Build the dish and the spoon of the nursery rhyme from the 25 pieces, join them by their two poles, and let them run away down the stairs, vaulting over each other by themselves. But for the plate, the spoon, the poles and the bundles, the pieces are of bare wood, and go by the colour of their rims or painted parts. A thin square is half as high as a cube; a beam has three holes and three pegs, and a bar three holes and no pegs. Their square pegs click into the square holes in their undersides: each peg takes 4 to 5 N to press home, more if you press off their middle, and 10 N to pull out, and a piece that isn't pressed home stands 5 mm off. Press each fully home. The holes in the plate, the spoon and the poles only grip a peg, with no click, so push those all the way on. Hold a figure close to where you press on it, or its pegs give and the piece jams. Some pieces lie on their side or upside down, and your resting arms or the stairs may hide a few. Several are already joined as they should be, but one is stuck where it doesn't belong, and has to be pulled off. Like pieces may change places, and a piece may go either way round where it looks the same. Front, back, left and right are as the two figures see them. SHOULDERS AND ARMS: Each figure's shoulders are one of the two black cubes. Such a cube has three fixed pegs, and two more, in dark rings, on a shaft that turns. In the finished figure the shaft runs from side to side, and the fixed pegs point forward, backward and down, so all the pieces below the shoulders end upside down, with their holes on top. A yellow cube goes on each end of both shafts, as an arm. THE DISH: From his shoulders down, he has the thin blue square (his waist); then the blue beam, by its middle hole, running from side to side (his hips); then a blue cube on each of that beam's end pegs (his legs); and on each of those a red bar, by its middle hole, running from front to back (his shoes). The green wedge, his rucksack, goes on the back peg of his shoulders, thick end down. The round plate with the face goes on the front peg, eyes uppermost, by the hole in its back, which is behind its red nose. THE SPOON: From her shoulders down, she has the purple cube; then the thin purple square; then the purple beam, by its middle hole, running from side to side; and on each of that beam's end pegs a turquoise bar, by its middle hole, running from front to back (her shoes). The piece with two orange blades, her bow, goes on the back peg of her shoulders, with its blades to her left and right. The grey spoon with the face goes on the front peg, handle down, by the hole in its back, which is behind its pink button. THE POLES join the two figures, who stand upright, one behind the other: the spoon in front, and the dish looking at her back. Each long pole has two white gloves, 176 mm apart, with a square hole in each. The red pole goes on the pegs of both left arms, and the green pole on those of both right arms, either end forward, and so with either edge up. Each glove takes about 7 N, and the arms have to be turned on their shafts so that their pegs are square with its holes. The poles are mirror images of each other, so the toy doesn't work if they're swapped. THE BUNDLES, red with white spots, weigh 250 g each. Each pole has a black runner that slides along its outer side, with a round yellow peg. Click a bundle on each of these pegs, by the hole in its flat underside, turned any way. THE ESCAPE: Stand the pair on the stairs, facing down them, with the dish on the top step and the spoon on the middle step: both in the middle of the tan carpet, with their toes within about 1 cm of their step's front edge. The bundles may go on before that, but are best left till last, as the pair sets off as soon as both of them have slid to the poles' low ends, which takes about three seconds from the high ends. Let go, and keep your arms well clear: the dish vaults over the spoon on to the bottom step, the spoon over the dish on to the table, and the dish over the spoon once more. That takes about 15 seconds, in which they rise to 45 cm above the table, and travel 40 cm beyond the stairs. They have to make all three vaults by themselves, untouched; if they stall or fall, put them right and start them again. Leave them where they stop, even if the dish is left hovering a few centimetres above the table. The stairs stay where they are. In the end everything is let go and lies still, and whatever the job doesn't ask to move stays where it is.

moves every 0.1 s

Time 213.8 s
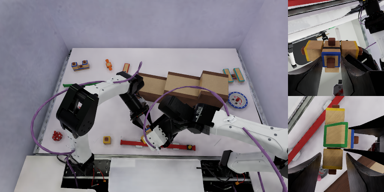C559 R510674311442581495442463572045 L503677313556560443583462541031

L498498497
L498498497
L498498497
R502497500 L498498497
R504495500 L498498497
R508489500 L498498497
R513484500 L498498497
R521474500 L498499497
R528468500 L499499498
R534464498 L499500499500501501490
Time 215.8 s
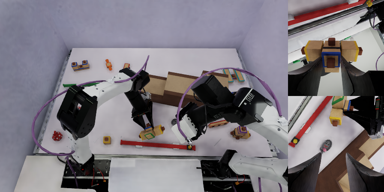C559 R530650311440580497444461573045 L503679316545575452589456513031

R503501497 L494518522526517508490
R503501497 L494518524527517507490
R503501497 L495517526528518507490
R502501497 L496517528529518506490
R502501498 L497515531530518506490
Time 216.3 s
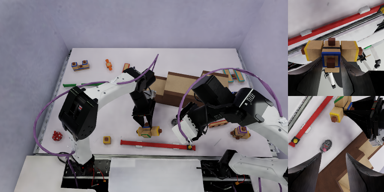C559 R530650311440580497444460572045 L501683319532587463591460486031

R502501498 L498514533531517505490
R502502498 L499511534532517504490
R502502498 L500508535533517503490
R501502499 L500507536533517503490
R501502499 L499507535532516504490
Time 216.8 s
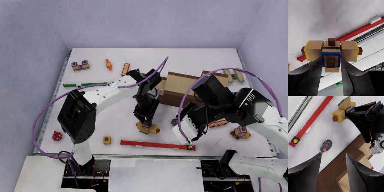C559 R530650310440580497443460572045 L500686325526595483586469459031

R501502499 L498510534531516505490
R501502498 L498511534531516506490
R501501498 L499510535532516505490
R501502499 L500509537532515505490
R502502499 L501510535529512504490
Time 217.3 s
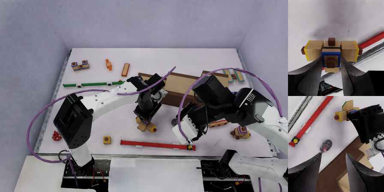C559 R530650310440580497443460572045 L499690329521598503576486437031

R501502499 L503511534525509503490
R501502499 L504511531521506502490
R502502499 L504509528518504501490
R502502499 L505507525515502501490
R502502499 L505506523513501500490
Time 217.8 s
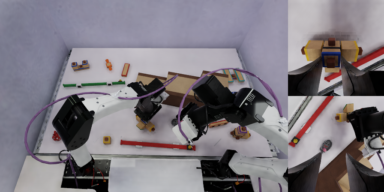C559 R530650310440580497443460572045 L499694333520597513572494431031

R502502499 L505506521512501500490
R502502499 L505507519511500500490
R501502499 L504505518510500501490
R501502499 L505502519510500500490
R501502499 L505500519510500500490
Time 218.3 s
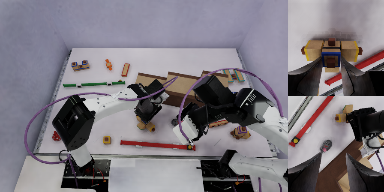C559 R530649310440580497443460572045 L499696333521597514571495430031

R501502499 L504500518510500501490
R501502499 L503500517509500501490
R500502500 L503500517509500501490
R500502500 L503500517509500501490
R500502500 L503500517509499501490
R500502500 L503500517509499501490
R500502500 L503501517509499501490
R500502500 L503500517509499501490
L503500517509499501490
R500502500 L503500517509499501490
R500502500 L503500517509499501490
R500502500 L503500517509499501490
L503500515508499501490
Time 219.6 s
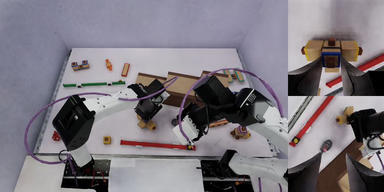C559 R530649310440580497443460572045 L500696335522596518571497430031

L502501512506500501490
L501501507504500501490
L500502505
L499502503
L499502502
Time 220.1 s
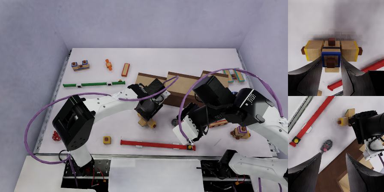C559 R530650310440580497443461572045 L500696337522595521571499430031

L499502502
L499502502
L499502502
L499502501
L499502502
L499502501
L499502501
L499502501
L499502501
L500505501
L500508501
L500510500
L499511500
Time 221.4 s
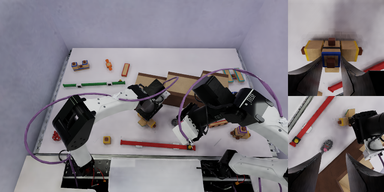C559 R530650310441580497443461572045 L500697337522595522571500430031

L500511500
L500510500
L501510501
L500510500
L500509500
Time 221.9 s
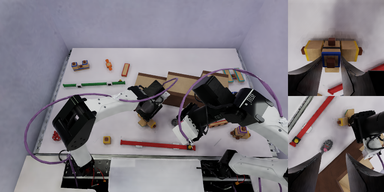C559 R530650310441580497443461572045 L500698338523595523571500430031

L499509500
L499508500
L499508500
L499505499
L499503499
L499502499
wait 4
L499501499499500501515
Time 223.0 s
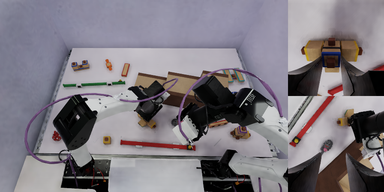C559 R530650310441580497443461572045 L500699338522595523571500430031

L499501499499500501515
L500500500499500501514
hold
hold
hold
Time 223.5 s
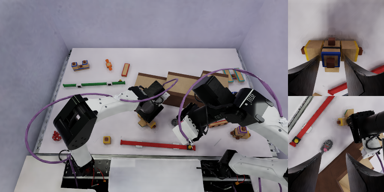C559 R530650310441580497443461572045 L500699338522595523571500430045

hold
hold
hold
L499497499
L499493498
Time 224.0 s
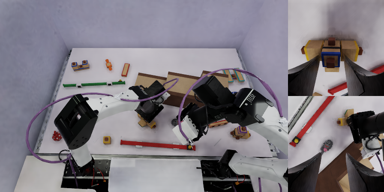C559 R530650310441580497443461572045 L500699338521595522571501430045

L497487497
L496480496
L488468500501498499500
L480457504501496498500
L470459514502492498500
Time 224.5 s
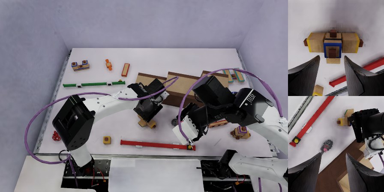C559 R530650310441580497443461572045 L497694337518596520572501431045

L463465523502490498500
L461477525502489499500
L461488524501490500500
L463491525501490500500
L466491526502490499500
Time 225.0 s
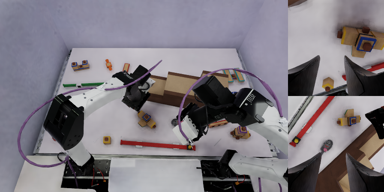C559 R530650310441580497443461572045 L483689348514596523582502442045

L465492529503490499500
L466493530503490499500
L467496529503491499500
L467497531503490498500
L466500531503490498500
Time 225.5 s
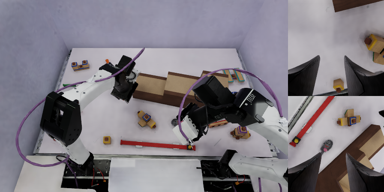C559 R530650310441580497443461572045 L470688359510596527589504455045

L468500532503491498500
L469499535504491497500
L471497537506491496500
L472496536507492496500
L472496537507492496500
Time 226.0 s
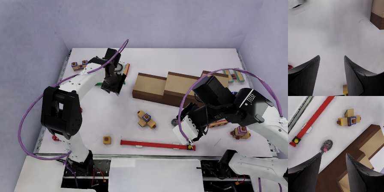C559 R530650310441580497443461572045 L456689370505595530595505468045

L472495539508492496500
L473495539508492496500
L471495538508492496500
L470494538509492496500
L471494538509492496500
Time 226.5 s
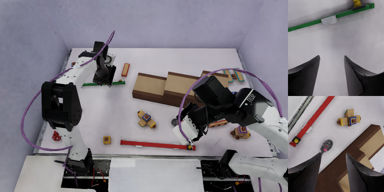C559 R530650310441580497443461572045 L444688382502594535598506480045

L470493539509492496500
L469493539510492496500
L470492538510492496500
L468492537510491497500
L468491539510491497500
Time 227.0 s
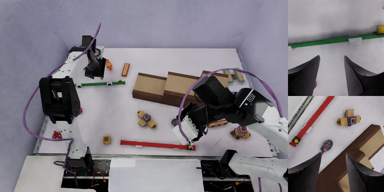C559 R530650310441580497443461572045 L432688394498591541600506492045

L469491538510491497500
L467492538510490497500
L466492537510488497500
L467492536511488497500
L465492536511487497500
